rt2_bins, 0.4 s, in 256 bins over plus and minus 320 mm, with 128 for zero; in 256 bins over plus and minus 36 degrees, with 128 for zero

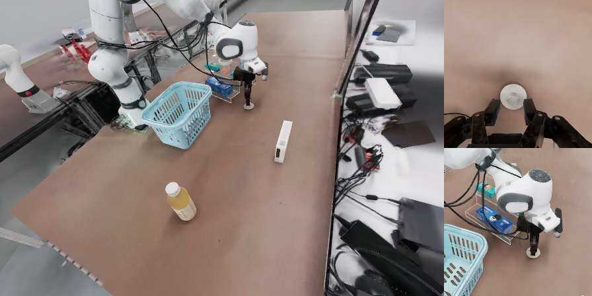R 545 276 45, 0 0 -100, 26 -97 0, 40. Camera 841 -542 642, -36 56 -74, 90 41 -13

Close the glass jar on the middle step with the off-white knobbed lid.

0 128 128 123 128 129 128 92
